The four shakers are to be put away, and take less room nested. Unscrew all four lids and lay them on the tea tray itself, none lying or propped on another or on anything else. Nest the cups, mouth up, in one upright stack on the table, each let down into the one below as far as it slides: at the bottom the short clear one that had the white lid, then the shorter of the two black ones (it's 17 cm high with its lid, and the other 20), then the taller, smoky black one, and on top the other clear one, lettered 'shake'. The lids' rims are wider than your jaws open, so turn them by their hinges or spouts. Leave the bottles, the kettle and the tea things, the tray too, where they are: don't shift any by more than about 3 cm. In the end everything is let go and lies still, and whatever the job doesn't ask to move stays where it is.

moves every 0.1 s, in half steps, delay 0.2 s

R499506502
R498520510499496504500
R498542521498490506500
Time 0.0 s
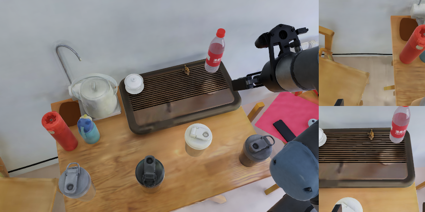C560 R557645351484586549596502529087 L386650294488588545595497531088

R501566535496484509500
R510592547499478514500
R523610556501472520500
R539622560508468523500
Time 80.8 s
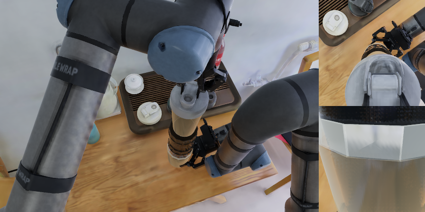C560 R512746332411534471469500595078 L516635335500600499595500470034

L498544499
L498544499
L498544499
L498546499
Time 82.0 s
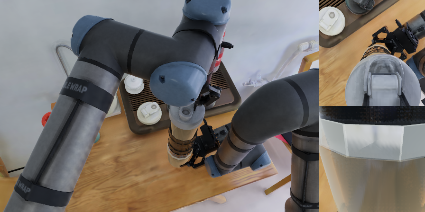C560 R512746332411534471469500595078 L516651336500600499596500471034

L498546499
L498546499
L498546499
L498546499
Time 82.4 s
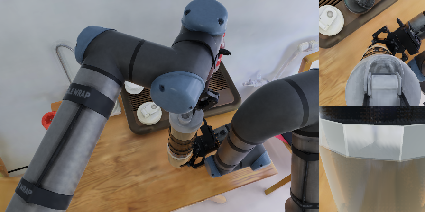C560 R512746332411534471469500595078 L516657336500600499596500471034

L498546499
L498544499
L498540499
L498534499
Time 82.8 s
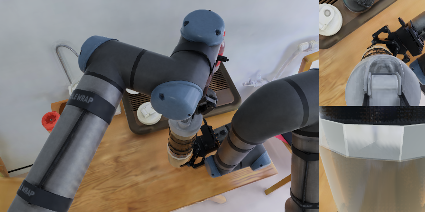C560 R512746332411534471469500595077 L516663336500600499596500471034

L498526499
L498520499
L498512499500452500490
L498510499500404500490
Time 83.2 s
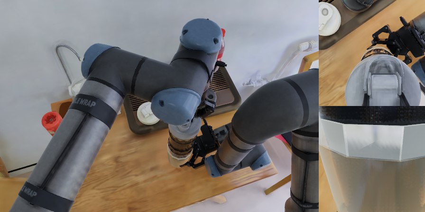C560 R512746332411534471469500595077 L516667336500600500596500471034

L498508499500360500490
L496506499500330500490
L496504499500316500490
L498502499500308500490
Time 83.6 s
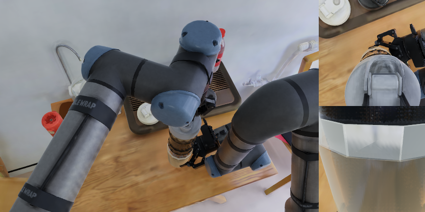C560 R512746332411534471469500595077 L516668336500600500600500502034

L498500499500300500490
L498500499500292500490
L498496499500334500490
L498492499500374500490
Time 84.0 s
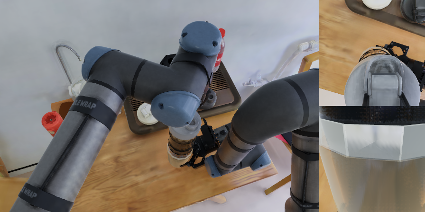C560 R512746332411534471469500595077 L516668336500600500575500566034

L498478499500414500490
L500466500500452500490
L500434500500476500490
L500408500500490500490
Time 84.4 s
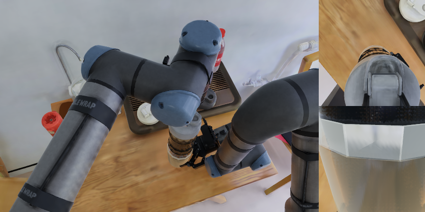C560 R512746332411534471469500595077 L516667335500600500528500596034

L492396538500478500490
L485390576500466500490
L477392613500450500490
L472396637500440500490
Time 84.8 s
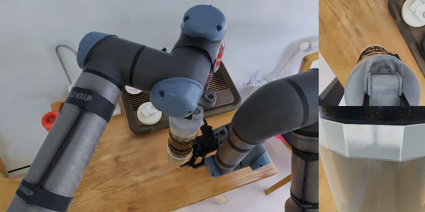C560 R512746332411534471469500595077 L516657337500600500519500598034

L476422611500452500490
L481450576500466500490
L488474542500480500490
L492488520500490500490
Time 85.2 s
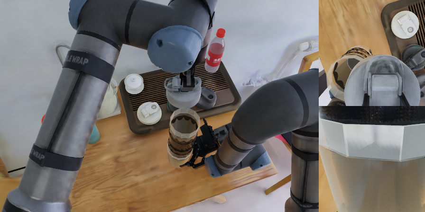C560 R512746332411534471469500595077 L514645351500600500499500600034

L496494511
L498498506
hold
hold
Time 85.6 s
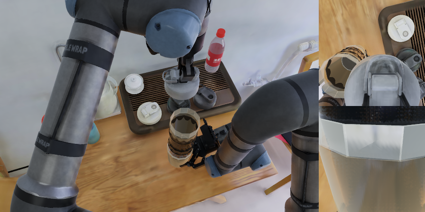C560 R512746332411534471469500595077 L513643354500600500492500600034

hold
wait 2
L500528528500498500490
L498600604500486500490
L487706701500472500490
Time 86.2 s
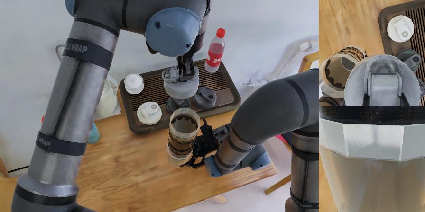C560 R512746332411534471469500595077 L512643355500600500492500600034

L486696688500472500490
L489656648500478500490
L473722685500470500490
L477674641500478500490
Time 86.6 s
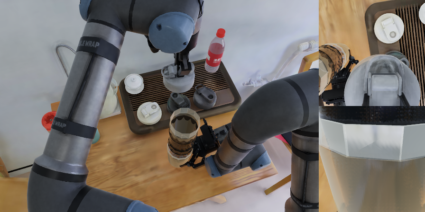C560 R512746332411534471469500595077 L512660372500600500484500599034

L456762689500468500490
L463710644500474500490
L449752656500470500490
L460690613500478500490
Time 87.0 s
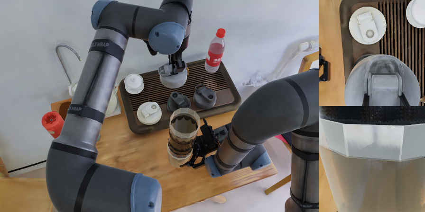C560 R512746332411534471469500595077 L509683391500600500474500596034

L462674597500480500490
L473618563500486500490
L485576539500490500490
L491542522
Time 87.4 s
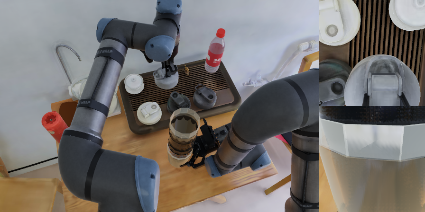C560 R512746332411534471469500595077 L504708406500600500464500593034

L496520511
L498508506
L499504504
hold
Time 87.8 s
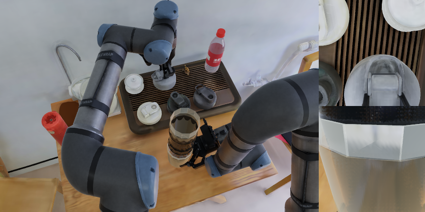C560 R512746332411534471469500595077 L502715410500600500461500592034

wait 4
L501510498
L501522498
L501522498
L501530498
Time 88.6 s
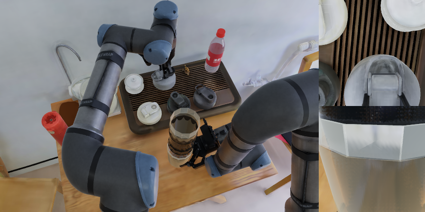C560 R512746332411534471469500595077 L502716410500600500460500592034

L501534498
L501538498
L501542498
L501530498
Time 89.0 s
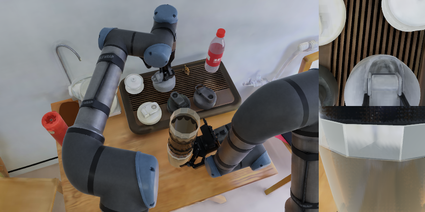C560 R512746332411534471469500595077 L502720410500600499460500592034

L501524498
L501520498
L500512500501500498525
L500506500501500498525
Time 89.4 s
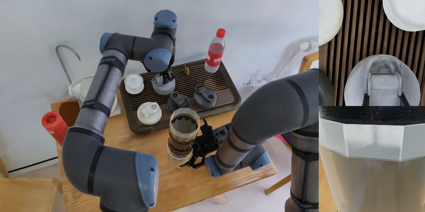C560 R512746332411534471469500595077 L502725410500600499460501592034

L500500500500500500524
L500500500500500500524
L501468498500502500518
L501438498
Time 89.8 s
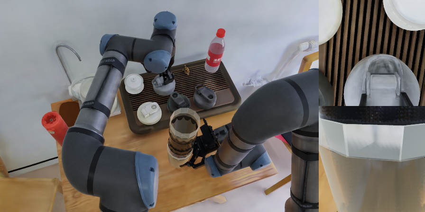C560 R512746332411534471469500595077 L502726410500600500460500592047

L501396498500502500530
L501362498500500500530
L501382498500500500530
L501416498500500500530
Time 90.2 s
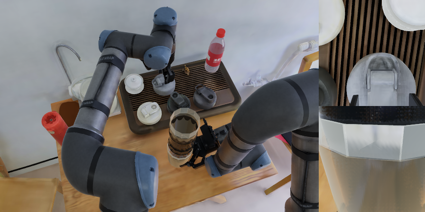C560 R512746332411534471469500595077 L502720410500600500461500592058

L499452497500500500515
L501476498
L501490498
L501496498
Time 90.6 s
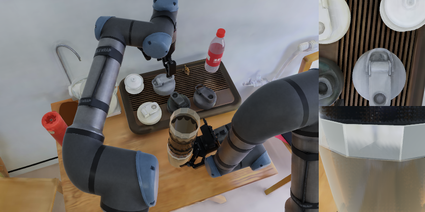C560 R512746332411534471469500595077 L502708410500600500461500592088

hold
hold
hold
R501500498500500500514
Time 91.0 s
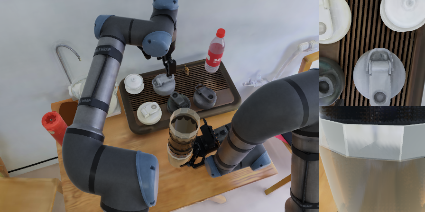C560 R512746332411534471469500595077 L502707410500600500461500592088

R501500498500500500510
R531480510500512500510
R563458520500524500510
R592438534500536500510
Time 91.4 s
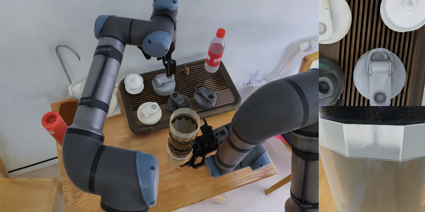C560 R512746332411534471469500595077 L502707410500600500461500592088

R611424541502542501500
R590438533502534501500
R564456523500524500500
R538474513500514500500
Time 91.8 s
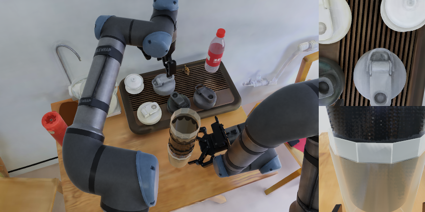C560 R521740336408534482481500598087 L502707410500600500461500592088

R519486505500508500500
R509492504
R504496501
R502496501
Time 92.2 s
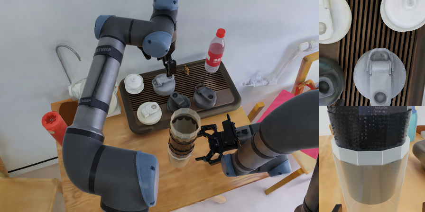C560 R527736338407534489489501599087 L502707410500600500461500592088

hold
hold
hold
hold
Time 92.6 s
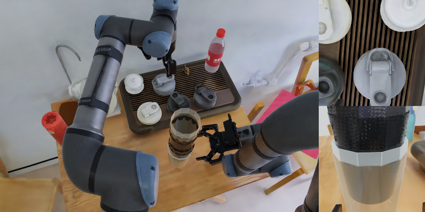C560 R528736338406534491490500600087 L502707410500600500461500592088

hold
hold
hold
hold
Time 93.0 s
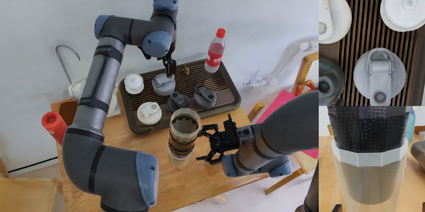C560 R528736338406534491490500600087 L502707410500600500461500592088

hold
hold
hold
hold
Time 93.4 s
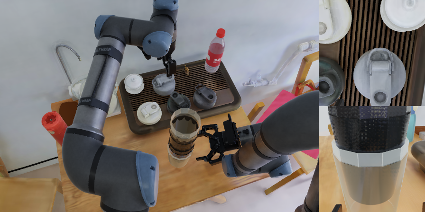C560 R528736338406534490490500599087 L502707410500600500461500592088

hold
hold
hold
hold
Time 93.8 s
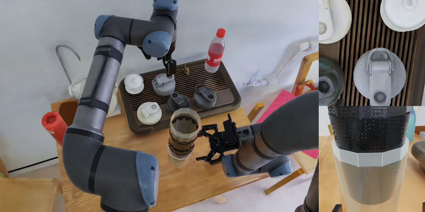C560 R528736338407534490490500599087 L502707410500600500461500592088

done
